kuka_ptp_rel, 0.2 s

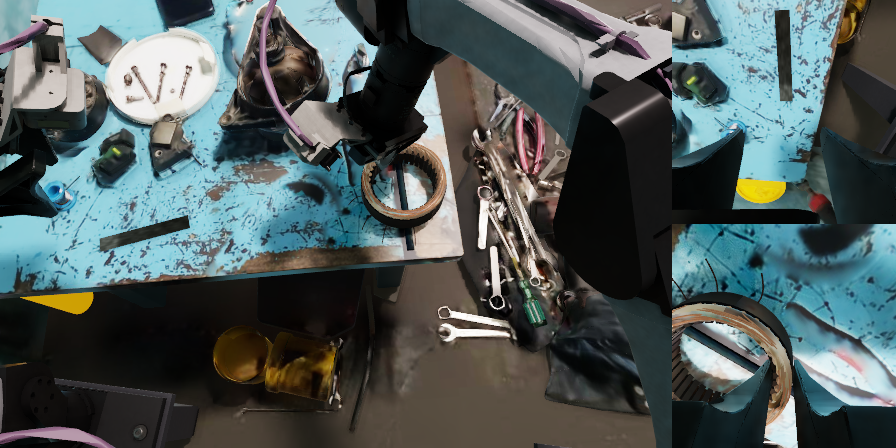R joints 37 141 124 -77 -24 -100, 348 0 32, -31 29 -91, 70 72 -1, 16. L joints 12 78 68 -78 25 82, 224 318 158, 13 -40 -91, -94 -34 1, 57. Camera 54 -17 562, 35 10 -93, 12 -99 -6

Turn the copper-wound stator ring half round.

R: PTP_REL {A1 0.05, A2 0.13, A3 0.14, A4 -0.06, A5 -0.37, A6 0.12}
R: GRIP(45.1)
L: GRIP(57.7)
